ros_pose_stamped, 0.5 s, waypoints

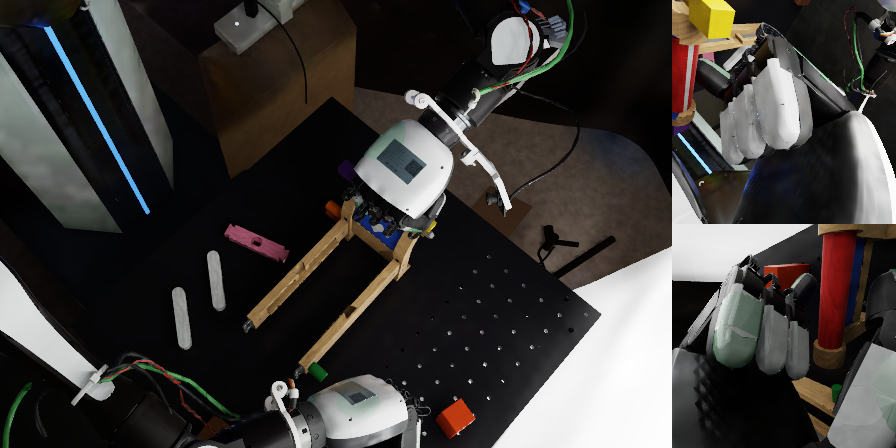R 641 -108 74, 24 8 -97, -19 -97 -13, 44, tips 38 106 71, 39 38 77, 24 75 5, 40 72 -8, 55 70 -19. L 435 124 119, -34 -4 -94, -1 -100 5, 16, tips 18 -93 80, 18 -49 81, 14 -73 18, 31 -73 7, 48 -74 -3. Camera 647 -201 913, -28 30 -91, 73 68 0
right_pose: {position: {x: 0.6405, y: -0.1083, z: 0.0740}, orientation: {x: -0.986, y: 0.102, z: -0.118, w: 0.053}}
right_gripper: {position: 0.0439}
right_thumb: {thumb_x: 0.0376, thumb_y: 0.1061, thumb_z: 0.0713}
right_index: {index_x: 0.0393, index_y: 0.0375, index_z: 0.0769}
right_middle: {middle_x: 0.0236, middle_y: 0.0746, middle_z: 0.0048}
right_ring: {ring_x: 0.0400, ring_y: 0.0722, ring_z: -0.0077}
right_little: {little_x: 0.0551, little_y: 0.0705, little_z: -0.0195}
left_pose: {position: {x: 0.4350, y: 0.1238, z: 0.1186}, orientation: {x: 0.984, y: -0.010, z: -0.174, w: 0.024}}
left_gripper: {position: 0.0162}
left_thumb: {thumb_x: 0.0181, thumb_y: -0.0930, thumb_z: 0.0796}
left_index: {index_x: 0.0177, index_y: -0.0494, index_z: 0.0807}
left_middle: {middle_x: 0.0142, middle_y: -0.0731, middle_z: 0.0176}
left_ring: {ring_x: 0.0309, ring_y: -0.0735, ring_z: 0.0074}
left_little: {little_x: 0.0477, little_y: -0.0736, little_z: -0.0030}

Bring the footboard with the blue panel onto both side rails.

right_pose: {position: {x: 0.6408, y: -0.1070, z: 0.0586}, orientation: {x: -0.986, y: 0.105, z: -0.116, w: 0.056}}
right_gripper: {position: 0.0367}
right_thumb: {thumb_x: 0.0376, thumb_y: 0.1055, thumb_z: 0.0712}
right_index: {index_x: 0.0394, index_y: 0.0388, index_z: 0.0766}
right_middle: {middle_x: 0.0233, middle_y: 0.0746, middle_z: 0.0044}
left_pose: {position: {x: 0.4344, y: 0.1336, z: 0.1116}, orientation: {x: 0.985, y: -0.007, z: -0.174, w: 0.008}}
left_gripper: {position: 0.0000}
left_thumb: {thumb_x: 0.0182, thumb_y: -0.0934, thumb_z: 0.0797}
left_index: {index_x: 0.0177, index_y: -0.0495, index_z: 0.0807}
left_middle: {middle_x: 0.0142, middle_y: -0.0731, middle_z: 0.0177}
left_ring: {ring_x: 0.0308, ring_y: -0.0735, ring_z: 0.0074}
